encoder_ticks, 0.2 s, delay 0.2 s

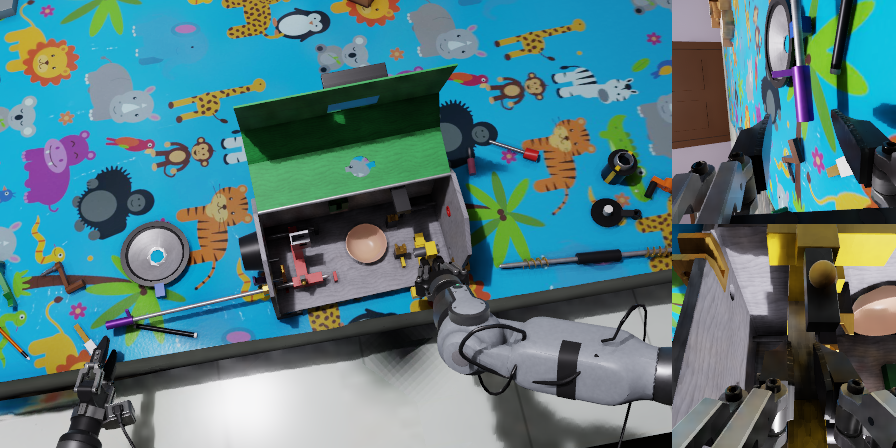R joints -26 46 -52 101 -96 3 -58, 491 -152 331, 70 0 -71, -1 100 0, 16. L joints 28 -30 85 -62 0 -9 -59, 433 441 289, 92 -21 -34, -35 -3 -94, 40. Camera 105 84 1605, 35 -6 -93, -17 -99 0
1746,2574,1453,3195,961,2077,1387,16,2363,1701,3013,1342,2044,1949,1380,40

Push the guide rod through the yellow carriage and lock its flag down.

1764,2584,1456,3163,965,2095,1418,0,2363,1701,3013,1342,2044,1949,1380,40
